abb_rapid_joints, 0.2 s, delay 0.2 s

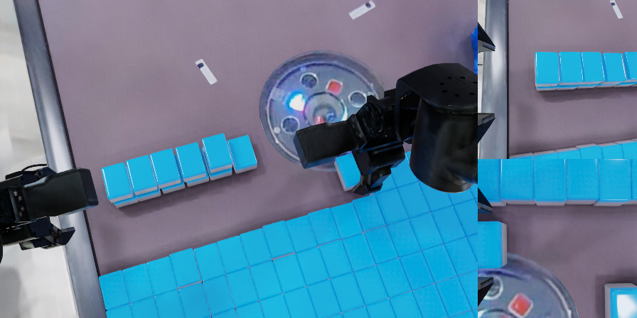R joints -40 -40 76 -92 10 44 55, 401 -185 40, 0 12 -99, 100 4 0, 66. L joints -31 60 -61 -104 -3 29 -45, 428 259 110, 23 -29 -93, -97 -1 -24, 66. Camera 158 64 925, 32 -8 -94, -25 -97 0
T_ROB_R: MoveAbsJ [-39.6,-39.5,76.0,-92.1,9.6,44.1,54.9], vmax, fine, tool0;
T_ROB_R: g_MoveTo 65.6;
T_ROB_L: MoveAbsJ [-30.7,60.0,-60.5,-104.2,-3.4,28.8,-45.2], vmax, fine, tool0;
T_ROB_L: g_MoveTo 65.5;

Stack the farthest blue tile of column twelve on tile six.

T_ROB_R: MoveAbsJ [-39.2,-38.5,76.1,-90.4,9.4,43.8,53.9], vmax, fine, tool0;
T_ROB_R: g_MoveTo 66.4;
T_ROB_L: g_MoveTo 66.1;
